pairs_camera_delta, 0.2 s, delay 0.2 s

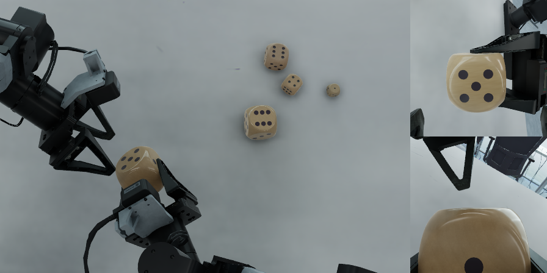R -92 63 865, -38 -79 48, 85 -51 -16, 60. L -145 17 833, 71 54 45, 14 52 -84, 93. Camera 972, 9 -30 -95

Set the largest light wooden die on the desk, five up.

R: grip=-41 | L: position x=+16 y=+13 z=+16 rotation rx=+0.0 ry=+0.0 rz=+0.0 grip=-1
